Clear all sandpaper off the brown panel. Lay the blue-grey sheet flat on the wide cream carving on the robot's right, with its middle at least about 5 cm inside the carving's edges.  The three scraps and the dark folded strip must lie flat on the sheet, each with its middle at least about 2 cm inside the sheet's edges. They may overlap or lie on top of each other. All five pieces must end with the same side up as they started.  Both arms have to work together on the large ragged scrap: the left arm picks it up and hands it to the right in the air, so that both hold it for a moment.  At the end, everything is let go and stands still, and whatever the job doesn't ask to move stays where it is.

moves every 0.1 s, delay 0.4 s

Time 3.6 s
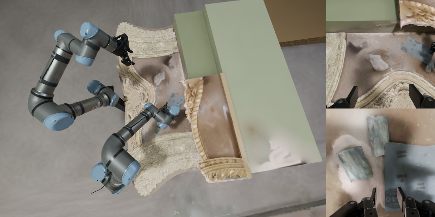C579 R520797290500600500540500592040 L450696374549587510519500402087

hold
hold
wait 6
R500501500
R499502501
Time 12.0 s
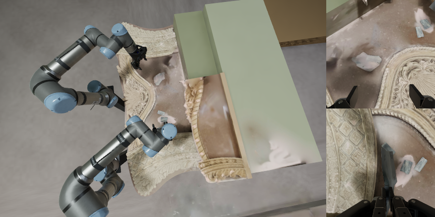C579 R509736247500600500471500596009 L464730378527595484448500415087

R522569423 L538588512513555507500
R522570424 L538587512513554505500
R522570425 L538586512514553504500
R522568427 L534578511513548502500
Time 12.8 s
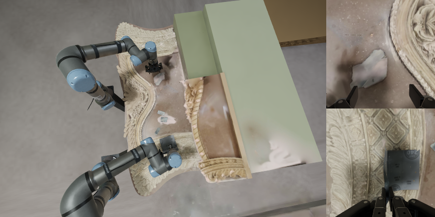C579 R521770207501600500470500595009 L483774385501600493400501494087

R513538452 L506516502502510500500
R511537459 L503509501501505500500
R509537465 L501505500
R507534472 L500503500
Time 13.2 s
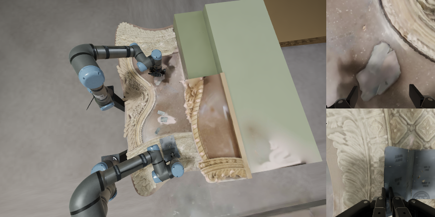C579 R526782193501600500470500595009 L488785386500600499402500518087

R506530478
R504522485
R502515490
R501509494500500501523
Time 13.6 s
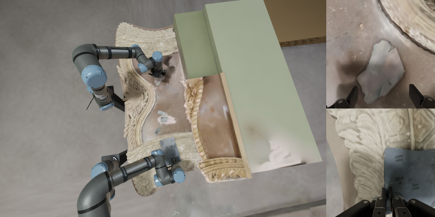C579 R528789185501600500470500595009 L488787387500600500402500521087

R500505497500500501523
R499503498500500500523
R500501500500500500523
R500499501500500500518
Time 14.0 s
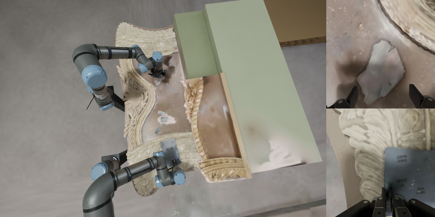C579 R529794181501600500470500595009 L488787387500600500402500521087

hold
hold
hold
hold
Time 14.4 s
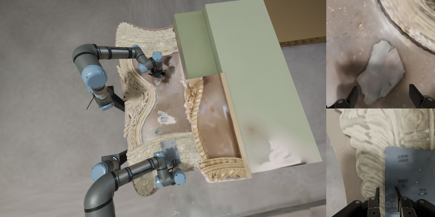C579 R529795181500600500470500595032 L488787387500600500402500521087

hold
hold
hold
hold
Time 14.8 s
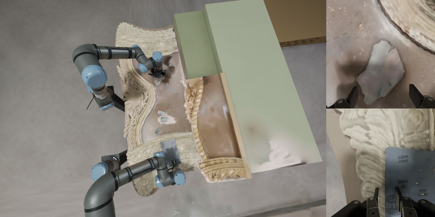C579 R529795181500600500470500595032 L488787387500600500402500521087

hold
hold
hold
hold
R500495499
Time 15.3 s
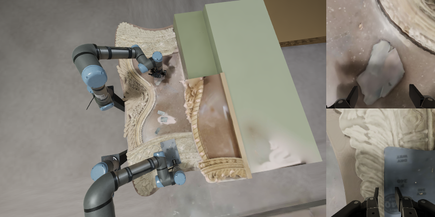C579 R529794181500600500470500595032 L488787387500600500402500521087

R500489499
R497481505500504500540
R495474510500508501540
R488470524500518503540
R482467537499527505540
R475466552500538508540
R470465563500545509532
R465470572501550510517
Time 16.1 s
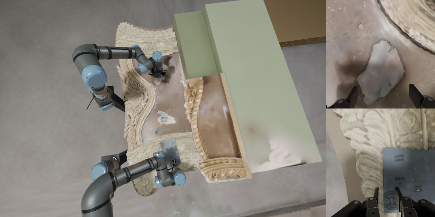C579 R528789183499600500477500597049 L488787387500600500402500521087

R463474578502553510516
R461482582503555511510
R460489584504556511500
R459494585505556510500
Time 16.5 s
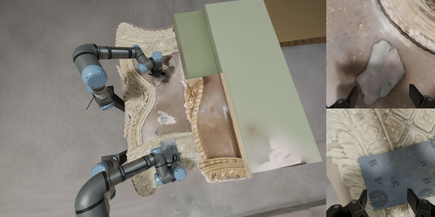C579 R522782195494600502506499600077 L488787387500600500402500521087

R459498585506556510500
R459499586507555509500
R459499586508555508500
R460500586509555507500
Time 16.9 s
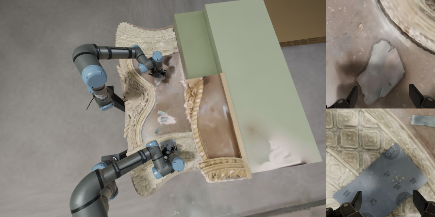C579 R513777215488599509550499586087 L488787387500600500402500521087

R460500586510556506500
R460500586510556505500 L499503495
R460500586511556504500 L498506490
R460499585511555502500 L493514475
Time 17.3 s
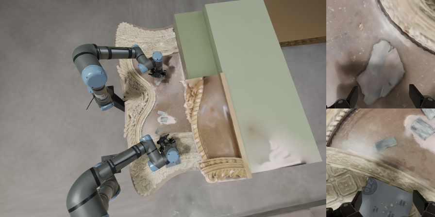C579 R504777236488597521584499554087 L488787387500600500402500521087

R461499584511555501500 L489522462500501501500
R464499576510550500500 L488533458
R468499568509545499500 L488542459
R475499553508535499500 L491542470
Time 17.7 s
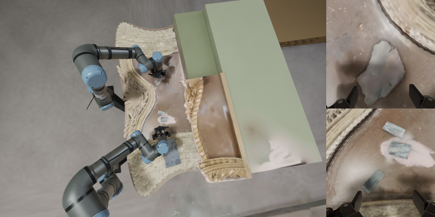C579 R495777257498595532600499510087 L488788385500600500402500521087

R481500540506527499500 L493539480
R488500525504517499500 L495528488
R492501514502510499500 L496518494
R496502507501505500500 L497511496
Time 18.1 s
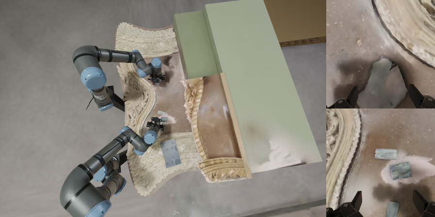C579 R486777275513592537595499469087 L486795376500600500402500522087

R498502503 L498506498
R499502501 L498504499
R499502500 L498503499
L499502499
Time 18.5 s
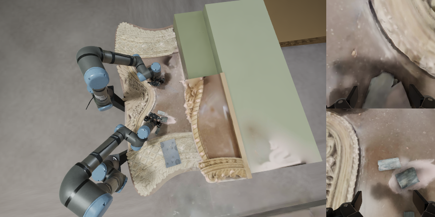C579 R483776281519590538590500456087 L485801373500600500402500522087

hold
hold
hold
hold
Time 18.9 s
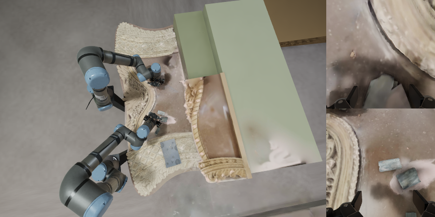C579 R483777282519590538590500456087 L485802373500600500402500522087

hold
L500501500
hold
L500502500
L500503500
L500503500
L500504500
L500504500
L500504500
L500504500
L500504500
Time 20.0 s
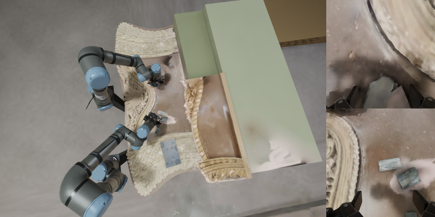C579 R483777281519590538590500456087 L485803373499600500402499522087

L500504500
L500500500
hold
L499499500
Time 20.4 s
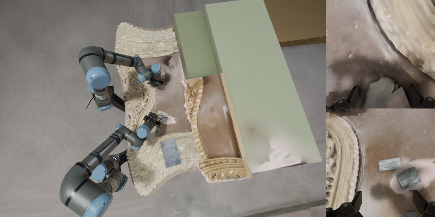C579 R483777281519590538590500456087 L485804373500600500402500522087

L499498500
L499497500
L500496500
L501497501
L501494501
L501491501
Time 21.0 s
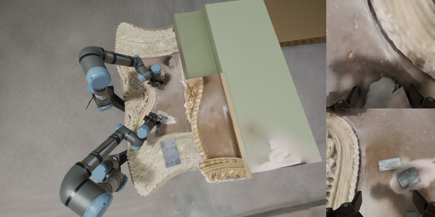C579 R483777281519590538590500456087 L485804373499600500402499522087

L501492501500500499460
L501493501500500499460
L501495501500500499460
L501497501
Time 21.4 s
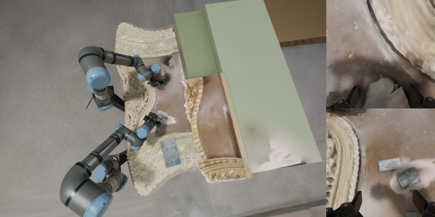C579 R483777281519590538590500456087 L485803373499600500402499522087

L501498501500500500460
L501499501500500500460
L501499500500500500460
L501499501500500500460
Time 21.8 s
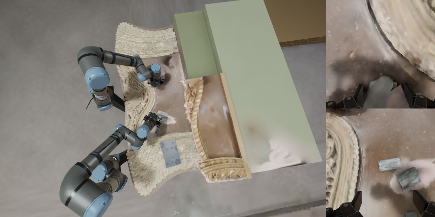C579 R483777281519590538590500456087 L485802373500600500402500522070

hold
hold
hold
hold
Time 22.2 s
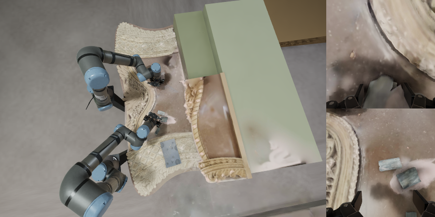C579 R483777281519590538590500456087 L485801373500600500402500522070

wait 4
L500495499
L500489499
L500478498500505500490
L501469497501511500490
L502463494501524500490
L502460491501535500490
L503459489500545500490
L503459487500550500490
L503462485500551500490
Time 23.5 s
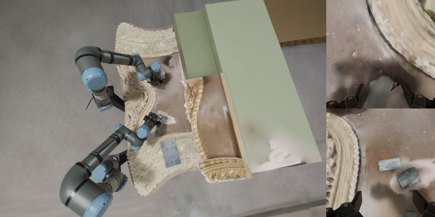C579 R483777281519590538590500456087 L485796372499600500404500527070

L504464483500550500490
L504469481500548500490
L505473479500546500490
L506478475500545500490
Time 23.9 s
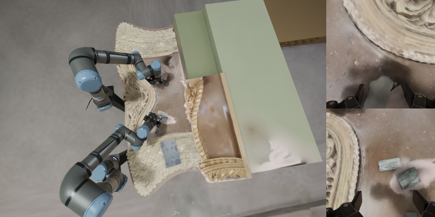C579 R483777281519590538590500456087 L486787370499600500420499561070

L506482473500544500490
L507486468500546500490
L508490465500549500490
L509494462500552500490
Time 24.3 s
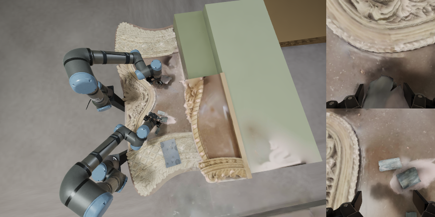C579 R483777281519590538590500456087 L487779365499600500455499589070

L509496460500554500490
L510498458500555500490
L510499457500556500490
R502501504 L510500457500557500490
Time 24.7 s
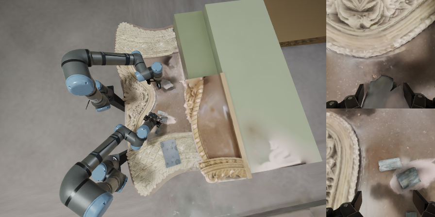C579 R483777281519590538590500456087 L488776358499600500488500599070

R504501507 L510500457500557500490
R510503518 L509500457500557500490
R514504527 L509501457500556500490
R518506535 L508501461500551500490
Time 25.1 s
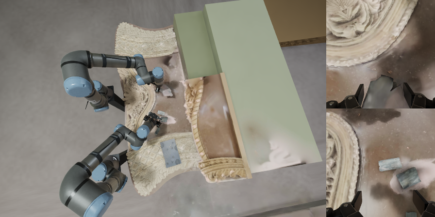C579 R483777281519590538590500456087 L491776348500600501533500594070

R520507539 L508501464500546500490
R518506535 L506501472500536500490
R515506530 L505500479500528500490
R510504520 L503500486500518500490
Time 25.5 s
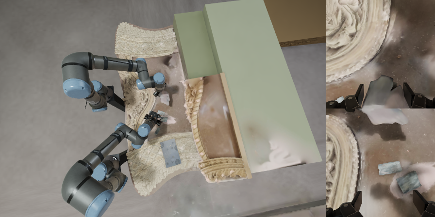C579 R486777287519590539590500456087 L494776337500600501576500565070

R506503512 L502500491500511500490
R503502506 L501500495500506500490
R501502503 L500501497
R500501502
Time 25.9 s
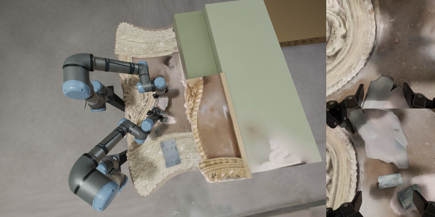C579 R490779294519590539590500456087 L495776331500600501590499545070

hold
hold
hold
hold
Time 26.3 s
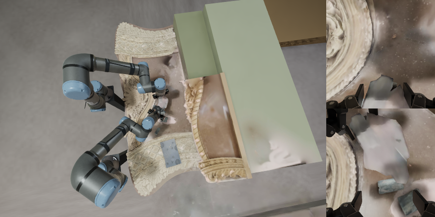C579 R491779296519590539590500456087 L495776330500600501592499540070

hold
R501500503499501500500
R502500507
R505500514
R508500520
R511500524
R512500526
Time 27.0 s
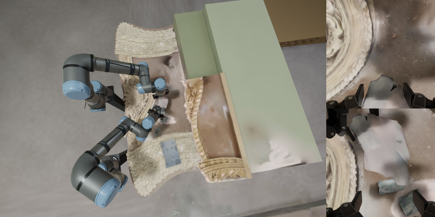C579 R491779297519591538589500455087 L495776330500600501592499540070

R512500523
R511500520
R508500514
R505500509
